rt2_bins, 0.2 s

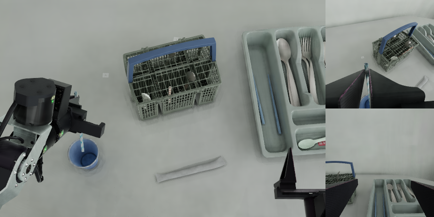R 236 -303 218, 100 -4 1, -4 -100 0, 89. L 343 168 280, 67 -24 -70, -34 -94 -1, 3. Camera 40 7 969, 38 -1 -93, -4 -100 0

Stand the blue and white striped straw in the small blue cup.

0 128 128 128 128 128 128 0 129 128 121 128 131 127 255
